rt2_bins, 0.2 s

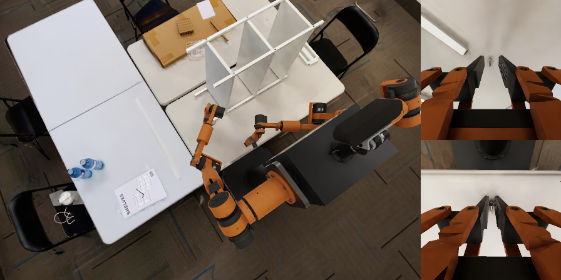R 242 -11 17, 4 0 -100, 1 100 0, 10. L 492 158 48, 3 2 -100, -64 77 -1, 26. Camera 106 378 1400, 21 -13 -97, -54 -84 0

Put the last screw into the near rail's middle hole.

0 128 130 130 128 128 128 241 129 128 128 128 128 128 159
